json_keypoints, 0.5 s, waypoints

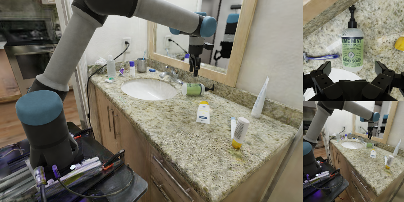R 730 -123 135, 3 -2 -100, -73 -68 0, 85. Camera -109 -546 407, 67 59 -45, 66 -75 2
{"arm": {"points": [727.2, -120.5, 255.2, 768.5, -87.4, 135.5, 692.0, -159.2, 135.2]}}

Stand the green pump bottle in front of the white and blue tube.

{"arm": {"points": [753.3, -142.3, 152.4, 770.9, -85.7, 35.6, 694.8, -158.1, 36.2]}}
